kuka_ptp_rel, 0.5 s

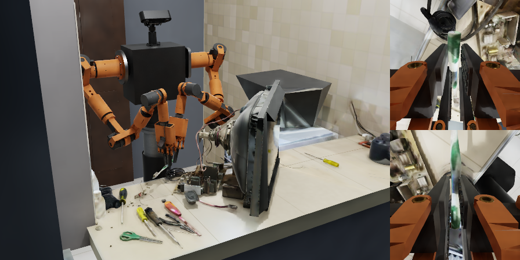R joints 140 -108 -95 -85 -2 139 73, 389 -105 99, -6 10 -99, -85 -53 0, 10. L joints 33 109 -33 -82 141 -105 -18, 366 -71 102, 17 -26 -95, 85 53 0, 15. Camera 1911 -775 860, -83 44 -34, 47 88 0

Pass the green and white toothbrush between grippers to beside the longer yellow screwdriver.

R: PTP_REL {A1 0.99, A2 2.01, A3 -2.00, A4 0.16, A5 5.11, A6 0.85, A7 3.66}
R: GRIP(33.4)
L: PTP_REL {A1 -2.72, A2 -1.88, A3 3.72, A4 -0.06, A5 -4.30, A6 2.60, A7 -3.12}
L: GRIP(0.0)
